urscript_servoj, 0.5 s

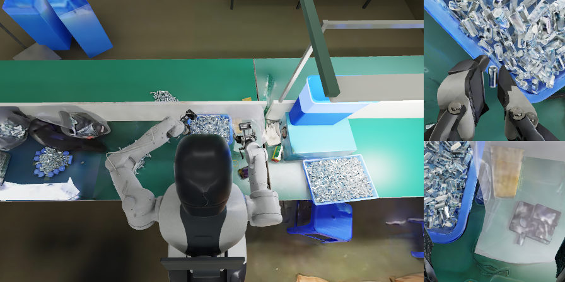R joints -89 -80 92 -125 -76 -3 63, 457 -230 189, 80 15 -59, 17 -99 -2, 121. L joints 23 -54 -19 -90 26 7 -64, 501 114 144, 33 -24 -91, -67 -74 -4, 7. Camera -45 -31 1319, 37 0 -93, -1 -100 0
servoj([-1.5509, -1.3950, 1.5990, -2.1900, -1.3311, -0.0598, 1.1073]) # right
rq_move(0) # right
servoj([0.3971, -0.9354, -0.3362, -1.5724, 0.4615, 0.1168, -1.1196]) # left
rq_move(240) # left

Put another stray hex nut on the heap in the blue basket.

servoj([0.4247, -1.1138, -0.3470, -1.6039, 0.5671, 0.4982, -1.1613]) # left
rq_move(255) # left
